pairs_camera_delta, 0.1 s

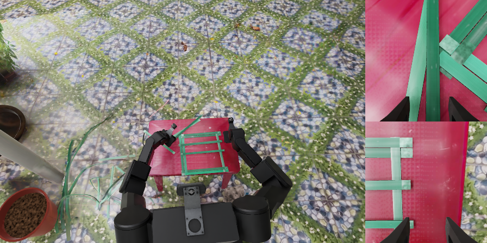R 281 100 1286, -1 21 98, 100 -8 3, 33. L -62 107 1382, 44 7 90, 70 60 -39, 35. Camera 1245, -2 -53 -85

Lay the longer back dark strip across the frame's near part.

R: position x=+0 y=+0 z=+0 grip=+1 | L: position x=+1 y=+3 z=+2 rotation rx=-0.3 ry=-0.1 rz=+0.8 grip=+1
